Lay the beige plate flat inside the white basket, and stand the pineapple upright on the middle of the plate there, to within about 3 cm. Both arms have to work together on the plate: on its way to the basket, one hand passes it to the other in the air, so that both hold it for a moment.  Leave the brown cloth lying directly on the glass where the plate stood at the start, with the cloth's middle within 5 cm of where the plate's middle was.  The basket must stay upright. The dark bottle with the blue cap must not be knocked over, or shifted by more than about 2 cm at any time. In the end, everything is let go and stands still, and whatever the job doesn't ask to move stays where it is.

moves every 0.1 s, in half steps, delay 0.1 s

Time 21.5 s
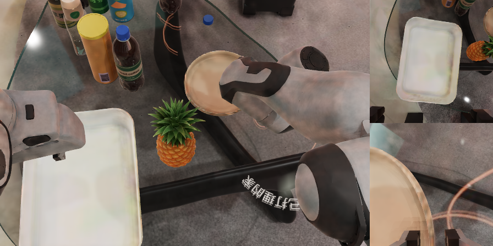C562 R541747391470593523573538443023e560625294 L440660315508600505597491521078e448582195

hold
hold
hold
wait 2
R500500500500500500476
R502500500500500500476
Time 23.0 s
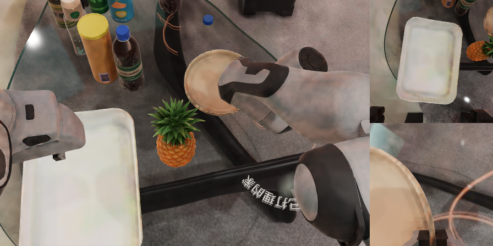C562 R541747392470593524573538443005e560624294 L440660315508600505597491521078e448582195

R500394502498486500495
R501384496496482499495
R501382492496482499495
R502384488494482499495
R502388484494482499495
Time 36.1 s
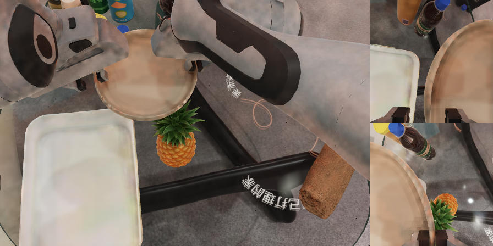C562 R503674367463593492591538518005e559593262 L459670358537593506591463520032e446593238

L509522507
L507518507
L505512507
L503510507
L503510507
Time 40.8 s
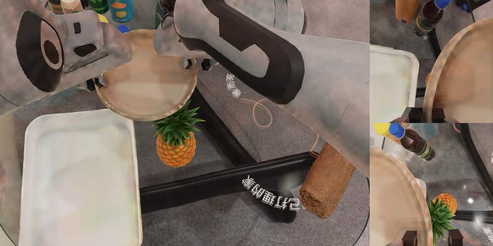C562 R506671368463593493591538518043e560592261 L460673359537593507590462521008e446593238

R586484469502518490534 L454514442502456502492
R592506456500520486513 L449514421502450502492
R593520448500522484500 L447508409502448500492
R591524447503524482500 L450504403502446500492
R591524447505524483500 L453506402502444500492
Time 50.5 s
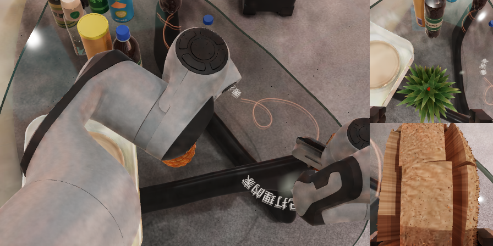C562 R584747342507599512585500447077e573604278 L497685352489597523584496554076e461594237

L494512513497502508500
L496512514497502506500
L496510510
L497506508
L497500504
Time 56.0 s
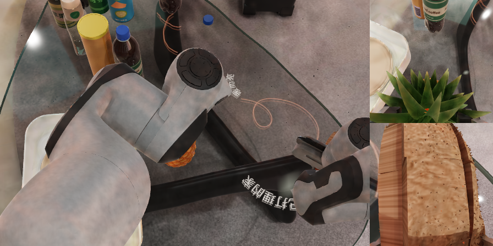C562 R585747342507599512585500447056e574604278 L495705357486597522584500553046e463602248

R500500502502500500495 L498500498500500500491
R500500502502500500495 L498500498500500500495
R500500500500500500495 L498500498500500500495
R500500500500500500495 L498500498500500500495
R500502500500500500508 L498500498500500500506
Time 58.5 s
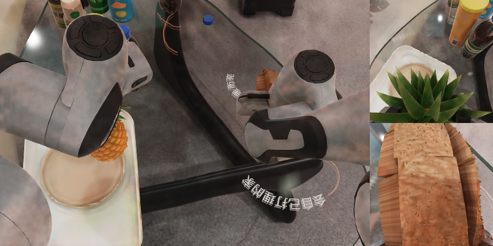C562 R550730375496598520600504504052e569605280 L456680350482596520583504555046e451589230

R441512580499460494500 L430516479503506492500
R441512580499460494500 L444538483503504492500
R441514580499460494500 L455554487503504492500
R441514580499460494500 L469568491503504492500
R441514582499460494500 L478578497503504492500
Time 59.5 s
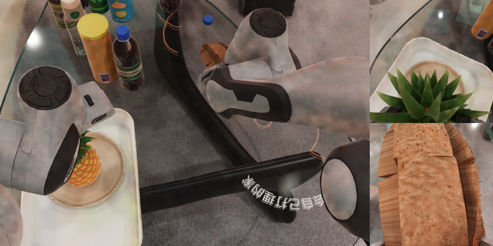C562 R528732398487597519588503547052e566622294 L441701344485597519584502554046e448591234

R483548534499488492500 L500512516505504497500
R488546524499494492500 L500500514
R491542521499496492500 L500500514
R493530517499496492500 L500500514
R494528515499496492500 L500500514
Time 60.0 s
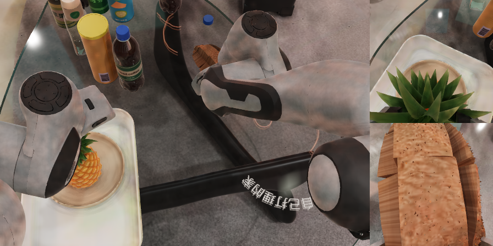C562 R525740402485597518586504551052e565631298 L441703345485597520584502554046e447592236

R496524514499496492500 L500502512
R496524512500496490500 L500502510
R496524512500496490500 L501502508
R496524512500496490500 L501500506
R496526512500496490500 L503500505
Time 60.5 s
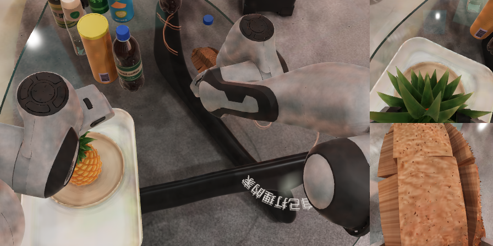C562 R524744403485597518585504552052e565635299 L440703346486597522585500553046e447592236

R498520510500498490500 L503500505
R500516510502498490500
R501510508502498490500
R501506508502498490500
R501504508502498490500
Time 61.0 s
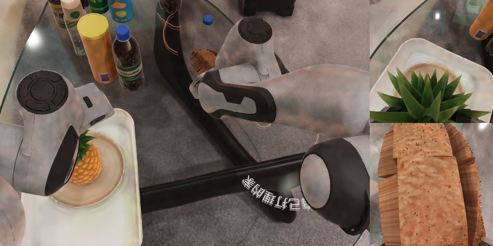C562 R523746403485597517585504552052e564637300 L441703347487597522585500553046e447592237

R501504508502498490500
R499504506501498492500
R499504504499500494500
hold
hold
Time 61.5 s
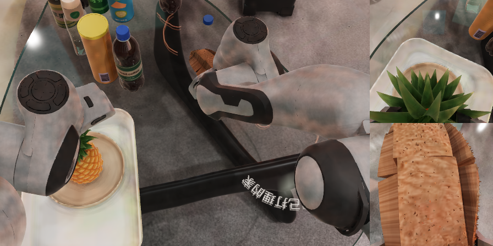C562 R523746404488598518584500554052e563637300 L441703347487597522585500553046e447592237

hold
hold
hold
hold
hold
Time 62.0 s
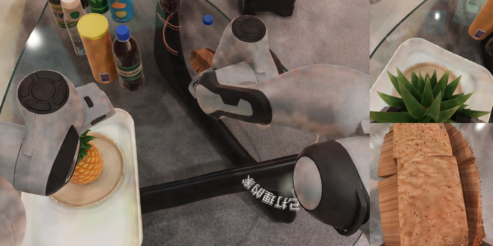C562 R524746405489598518585500553052e563638300 L441703347487597522585500553046e447592237

hold
hold
hold
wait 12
R500500498500500500526 L498500498500500502533
R500500498500500500526 L498500498500500502533
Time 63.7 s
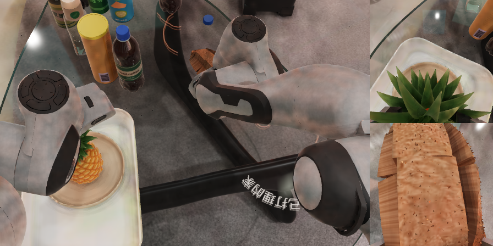C562 R524746405489598518585500553062e563638300 L441703346487597521585500553055e447592237

R500500498500500500515 L500498500502500500523
hold
hold
hold
hold
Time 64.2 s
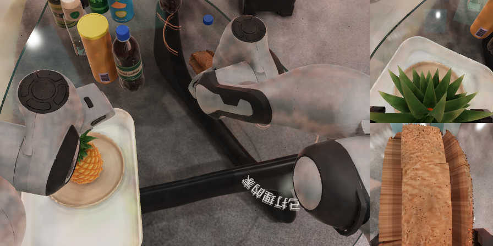C562 R524746405489598518585500553076e563638300 L441704346487597521585500553077e447592237

hold
hold
R503476494 L505472495
R505452491 L508446487
R508430485 L511420479
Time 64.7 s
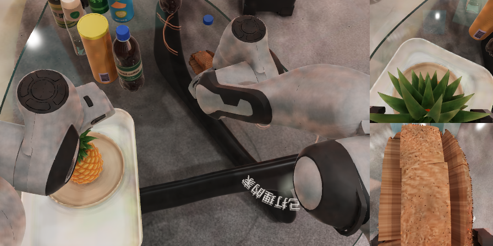C562 R524746404489598518585500553076e563637300 L441702347487597522585499553077e447592236

R511414481 L515406470
R512406476 L516402462
R513406472 L516404460
R511414469 L513436466494500499500
R511426471 L511466471494500499500
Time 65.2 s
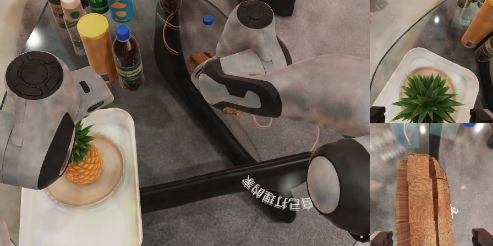C562 R525731404489598519585499553076e565627296 L443684344486596524585499553077e447587226

R508440473 L509492479492500499500
R506460477 L508508485492500499500
R503468478 L508510489492500499500
R501472480 L509508491494500497500
R500472484 L507506493
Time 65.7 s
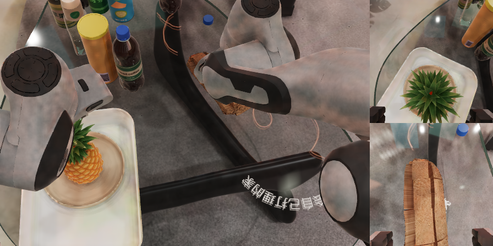C562 R527723402490598519585498553076e566621293 L443682342485596523585500553077e447586222

R500470486 L505504497
R500470486
R500472486
R500472486
R500478486
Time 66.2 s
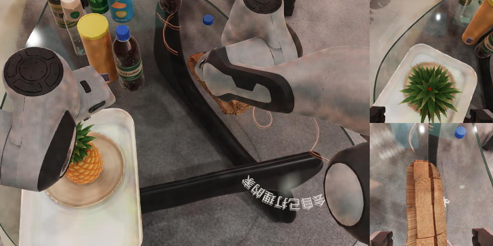C562 R527719401490598519585498553076e566618291 L444683341486597522584500554077e448586222

R498482488
R498488490
R498492490
R497492491
R497492491
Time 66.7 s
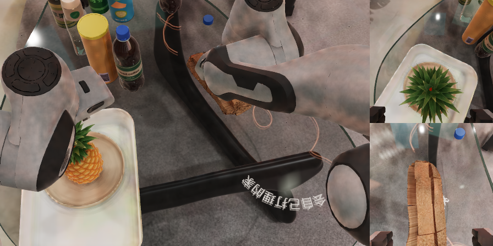C562 R527718400490598519585498553076e566617290 L443683341486597521585500553077e448586222

R499492494
R499494496
R500496498
hold
hold
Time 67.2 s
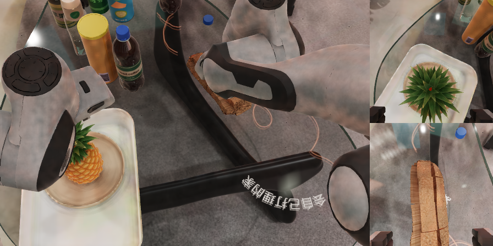C562 R527717399489598518585500553076e566616289 L444683341486597521585500553077e448586222

hold
hold
hold
hold
hold
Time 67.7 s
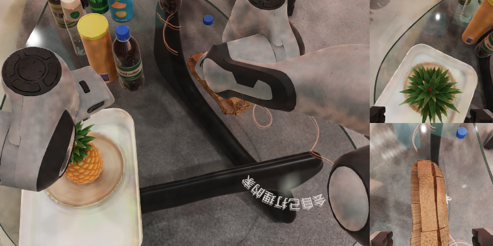C562 R527717399489598518585500553076e566616289 L444683341486597521585500553077e448586222

hold
hold
hold
hold
hold
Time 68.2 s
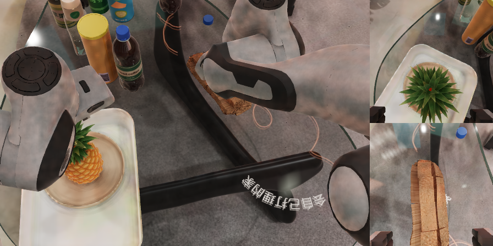C562 R527717399489598518585500553076e566616289 L444683341486597522585500553077e448586222

hold
hold
hold
hold
hold
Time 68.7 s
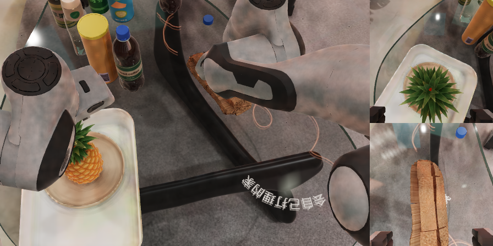C562 R527717399489598518585500553076e566616289 L444683341486597522585500553077e448586222

done
